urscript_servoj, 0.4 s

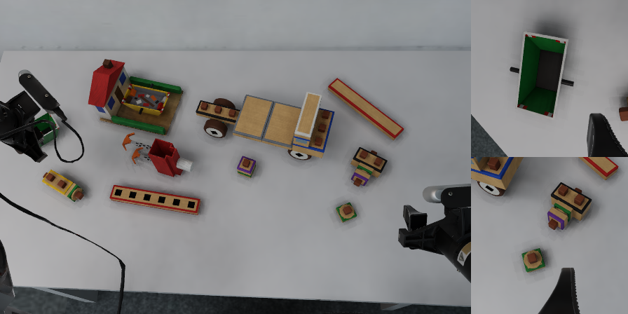R joints 15 38 -34 -6 48 14, 199 -266 203, 68 9 -73, 9 -100 -4, 57. L joints 20 97 -74 -1 52 66, 373 433 146, 31 12 -94, -69 -66 -31, 24. Camera 1 -6 849, 41 6 -91, 1 -100 -6
servoj([0.2557, 0.6637, -0.5947, -0.1122, 0.8361, 0.2362]) # right
rq_move(110) # right
servoj([0.3519, 1.6874, -1.2951, -0.0087, 0.9022, 1.1532]) # left
rq_move(195) # left

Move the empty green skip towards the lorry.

servoj([0.1931, 0.4979, -0.4457, -0.0526, 0.7723, 0.1092]) # right
rq_move(108) # right
servoj([0.4161, 1.8790, -1.4431, 0.0052, 0.9458, 1.3160]) # left
rq_move(198) # left
